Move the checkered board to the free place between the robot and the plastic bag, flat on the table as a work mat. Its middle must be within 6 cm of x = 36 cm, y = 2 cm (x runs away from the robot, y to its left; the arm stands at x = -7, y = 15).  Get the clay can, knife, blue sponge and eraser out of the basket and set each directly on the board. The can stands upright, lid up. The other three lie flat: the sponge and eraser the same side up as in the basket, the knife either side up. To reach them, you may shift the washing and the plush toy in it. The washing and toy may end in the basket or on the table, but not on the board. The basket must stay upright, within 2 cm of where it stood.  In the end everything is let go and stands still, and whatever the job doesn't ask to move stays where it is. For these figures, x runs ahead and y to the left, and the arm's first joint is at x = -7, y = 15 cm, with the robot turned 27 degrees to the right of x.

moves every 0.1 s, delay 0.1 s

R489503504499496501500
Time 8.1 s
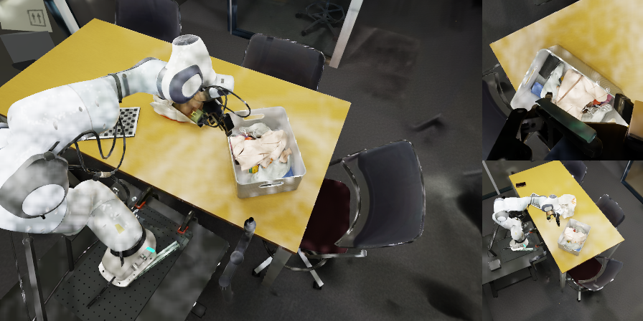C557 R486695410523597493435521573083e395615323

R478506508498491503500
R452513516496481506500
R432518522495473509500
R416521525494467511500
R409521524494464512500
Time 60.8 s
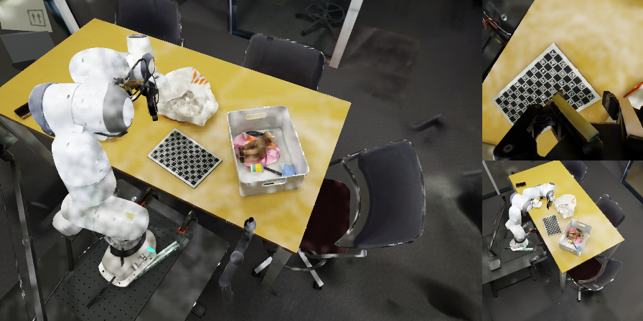C557 R407738463498597478476521595056e409623369

R583488456510509507500
R583490459510509507505
R582492460510509507505
R582494462509509507505
R582496464509509507500
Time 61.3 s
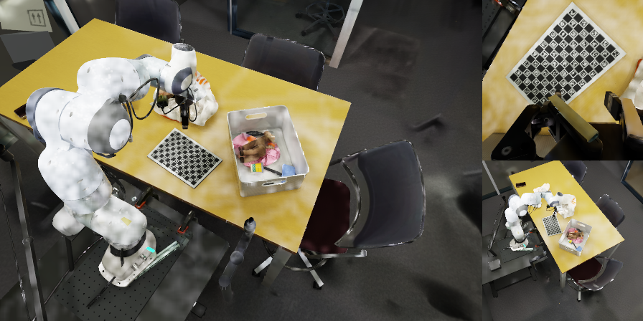C557 R446733448486598489486510599061e414618355

R582499466509508507500
R583500468508508507500
R584503471507508507500
R586506473506508508500
R586512474505507508500
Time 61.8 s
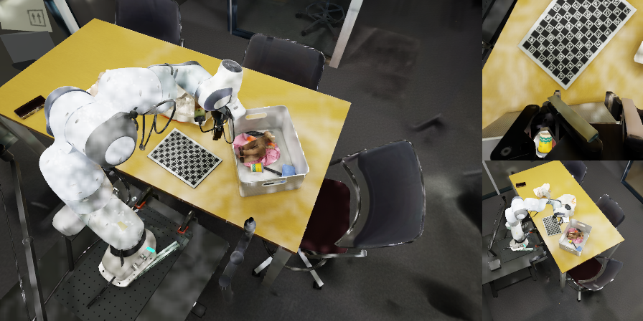C557 R476732436479598499495500600062e420618352

R588516475504506508500
R588524476503505507500
R588529478503505506500
R584541480502503504500
R580551481501502503500
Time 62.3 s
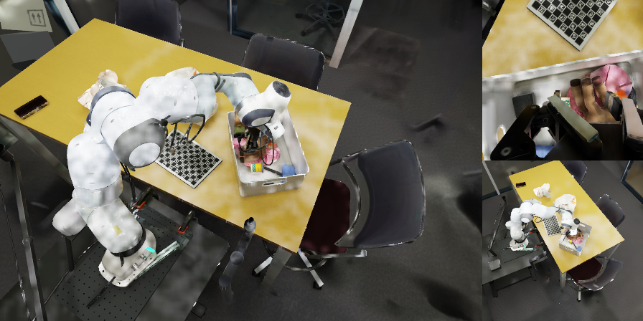C557 R512738422471596506503494600062e437627359

R562560487
R545566492
R526556499
R515544503
R509525505
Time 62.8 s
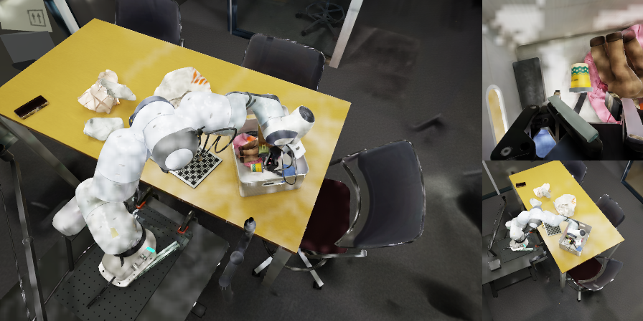C557 R530758416468595505503496600062e453641365

R507510505
R505502504502502499500
R504499503502502499500
R503501502502502500500
R502502501502502500500
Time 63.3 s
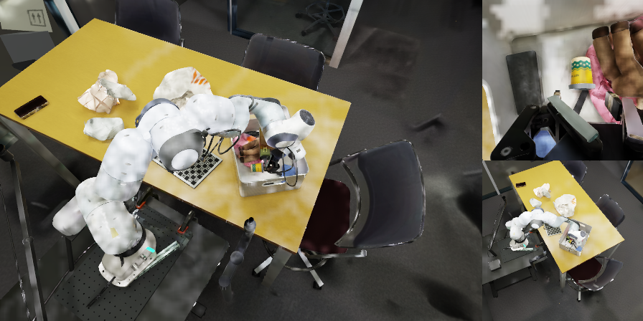C557 R531762417469595505503496600062e455644367

R502502501
R502502500
R501502500
hold
hold
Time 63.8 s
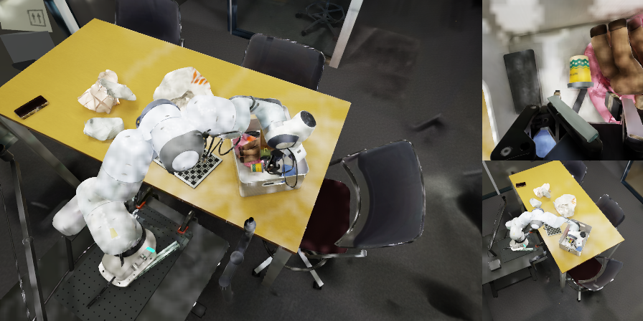C557 R532762417469595507504494600062e456645367

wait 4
R497509501500497502500
R494517503500494505500
R492526504500493506500
R492531505500493507500
R493528504500494505500
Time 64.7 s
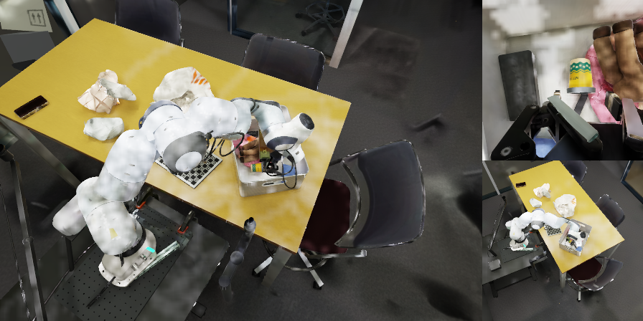C557 R529768418466594506501494600062e457647367

R495523503500496504500
R497514503500497502500
R500508503
R502503503
R503500502
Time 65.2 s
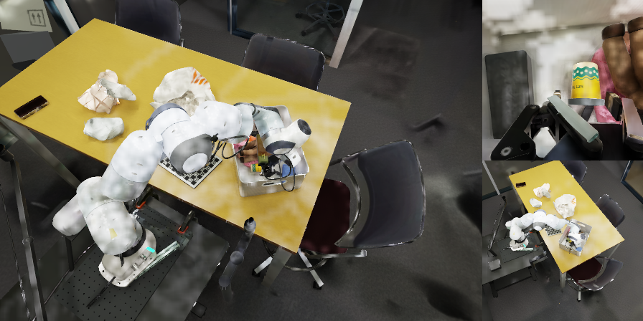C557 R526776419462592504497495600062e460651369

R504499502501499500460
R504499502500499500460
R504499501500499500460
R503500501500499500460
R503500501500499500460
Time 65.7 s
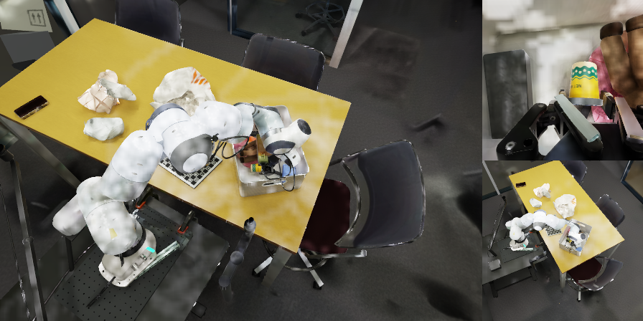C557 R527776419462592504497494600049e460651369

R502500500500499501460
hold
hold
hold
hold
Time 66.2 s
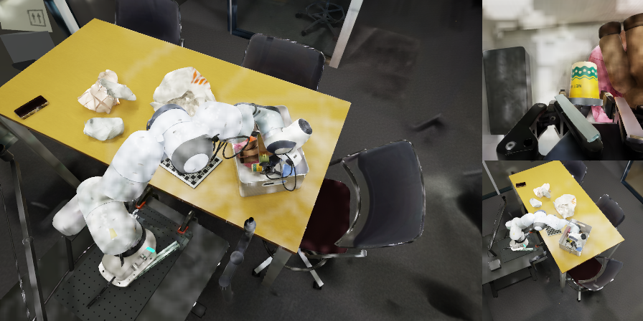C557 R527775419462592504497494600049e460652370

hold
hold
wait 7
R500488500
R501476500
R498448501500500498490
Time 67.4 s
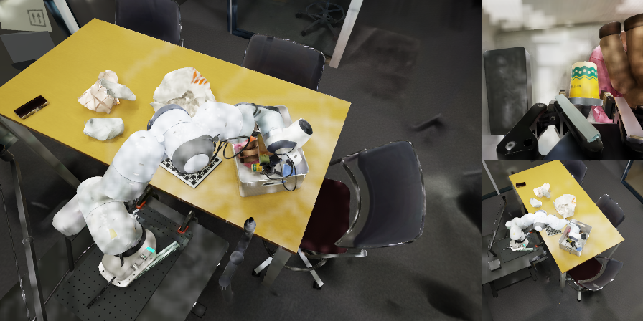C557 R527775419461592504496494600049e460651369

R495423502500500497490
R483405505500501489490
R472397506499501483490
R451404509498502476490
R435414512499503472490
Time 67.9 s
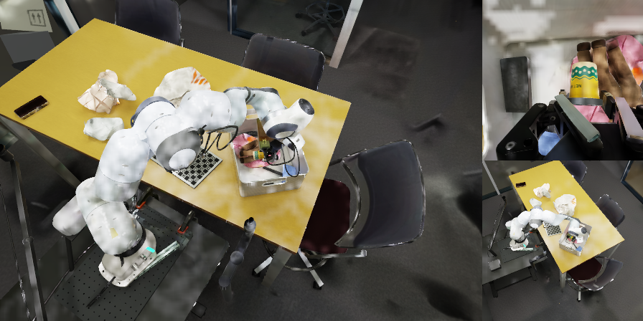C557 R527750424470595506494492600049e451640365

R419430513500503468490
R409443513501503466490
R402457513502502465490
R399467514503502464490
R399479515504502463490
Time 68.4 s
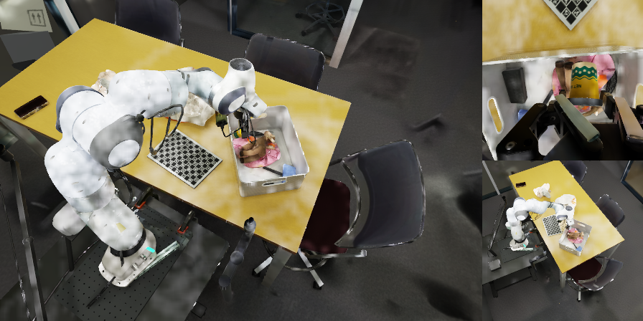C557 R503726435510599503492498600049e422619351

R401487516505501462490
R404497518506501463490
R407504520507500464490
R412513522507500465490
R416519522506501466490
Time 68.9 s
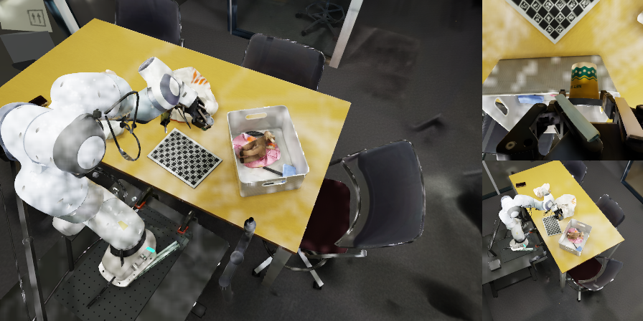C557 R470724444550586504491501600049e404614341

R424527523505501470490
R430535527505500473490
R440543529504500479490
R447550530504500483490
R457555528504500490490
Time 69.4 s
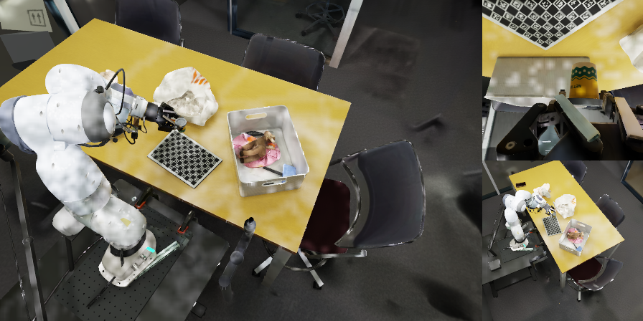C557 R440733449580559506490502600049e403617355

R464557525503501495490
R472554521503501498490
R478549517
R484542514
R488537511
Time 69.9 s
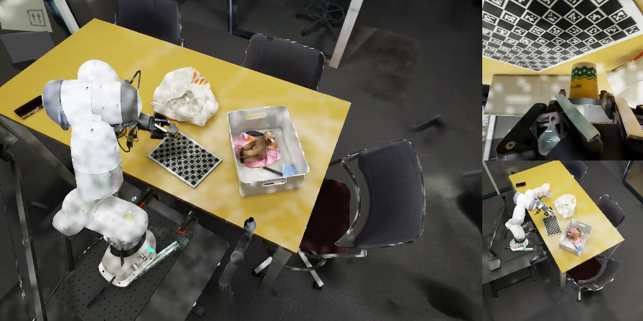C557 R427755456585552506492503600049e409631381

R491528509503499499490
R493522508503499499490
R494515507503498499490
R495510506503498499490
R495504506503498499490
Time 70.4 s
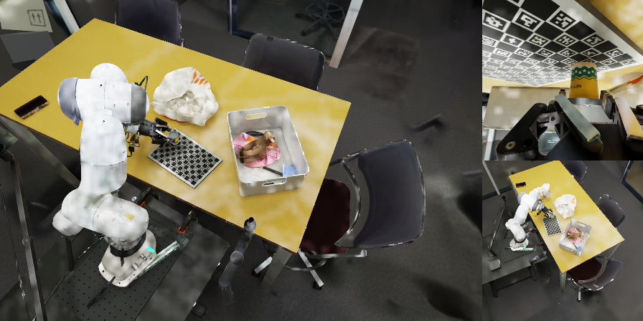C557 R425766457585552505492503600049e410639389

R495500505503498499490
R495498505503498499521
R495497505503498499521
R496497504503498499521
R496498504503498499514
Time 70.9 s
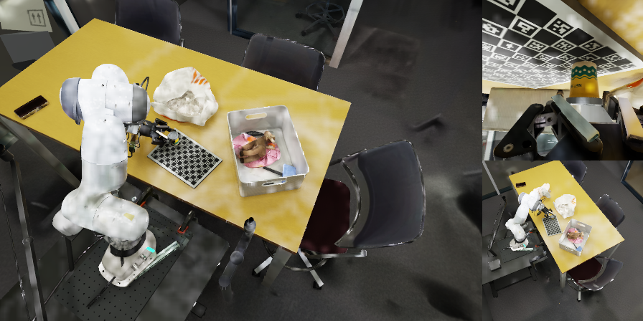C557 R425767457585552505492503600055e410640391

R496499502503499499505
R497499501
hold
hold
hold
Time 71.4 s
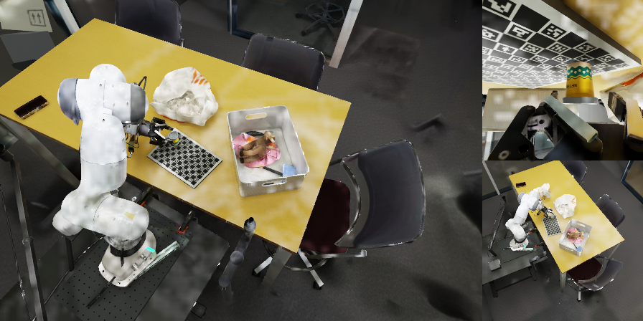C557 R424767458586551507491500600069e409640391

hold
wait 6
R499488497
R497478496
R512458488500500502500
R528441479500500503500
